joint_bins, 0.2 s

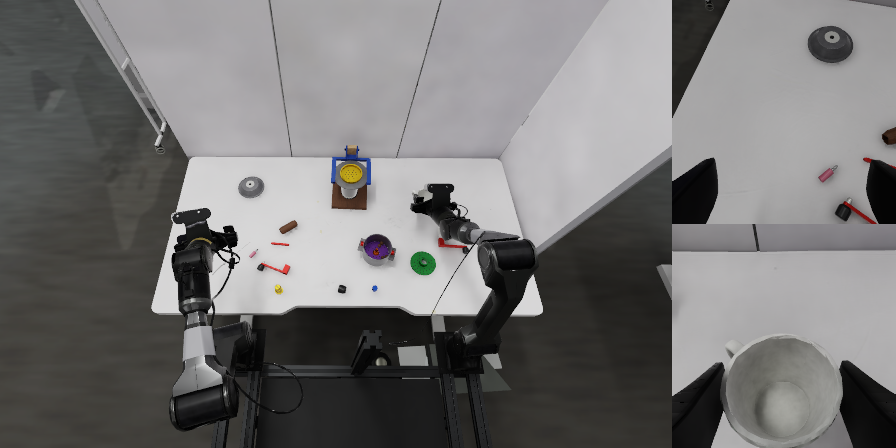R joints 7 109 -49 -4 -20 6, 465 -245 93, 82 14 -56, 11 -99 -9, 63. L joints 15 48 -43 -1 46 1, 238 370 247, 65 18 -74, 26 -97 -1, 84. Camera -151 46 1043, 47 0 -88, 2 -100 1

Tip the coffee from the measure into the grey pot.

126 147 129 115 108 127 58 128 128 128 128 128 128 216
